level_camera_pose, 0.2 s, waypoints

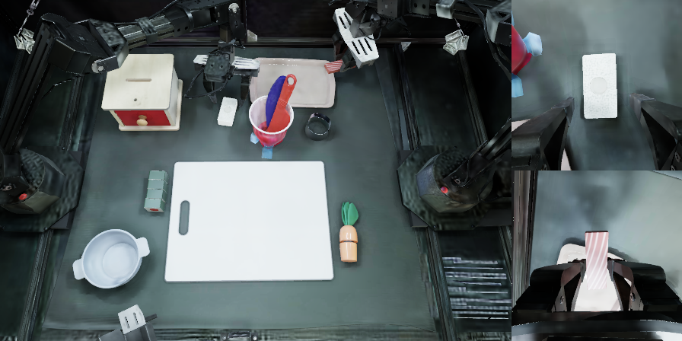R 222 694 554, -1 100 2, 30 2 -95, 25. L -63 736 468, -5 86 -51, -99 3 15, 58. Camera 766, 1 93 36, 100 -1 0
R555673388499600502530502405025 L484684367495586449401503515058

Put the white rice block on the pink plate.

R563672389499600501509502400000 L484688365494586449401503516058
